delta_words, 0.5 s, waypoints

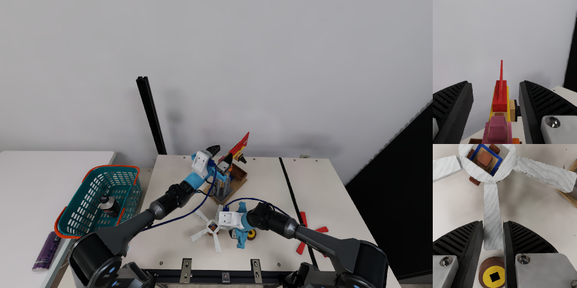R 90 776 271, -28 94 18, 12 -15 98, 22. L 46 528 473, 63 -6 77, 77 1 -63, 47. Camera 853, 2 71 70, 100 -3 0

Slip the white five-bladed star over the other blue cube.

R right 2 down 11 near 3 tipnear 1 tipright 1 close 22 L right 0 tipaway 0
